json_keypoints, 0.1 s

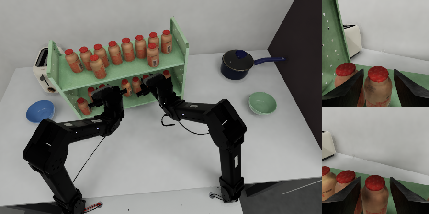R 497 -5 155, 89 44 -14, 44 -90 -1, 44. L 457 192 155, 91 40 -13, 40 -91 0, 44. Camera -118 -33 843, 54 -3 -84, -9 -100 -2
{"right": {"points": [390.4, -57.9, 171.1, 482.8, 23.7, 155.0, 511.3, -34.0, 154.6]}, "left": {"points": [347.9, 143.4, 170.0, 469.6, 162.5, 154.6, 443.8, 220.8, 154.9]}}

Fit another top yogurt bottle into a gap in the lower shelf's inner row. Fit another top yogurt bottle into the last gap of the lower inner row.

{"right": {"points": [365.0, -70.9, 180.7, 455.8, 13.4, 163.5, 487.1, -49.9, 163.1]}, "left": {"points": [322.0, 132.1, 178.1, 444.9, 148.7, 162.4, 416.5, 212.6, 162.9]}}
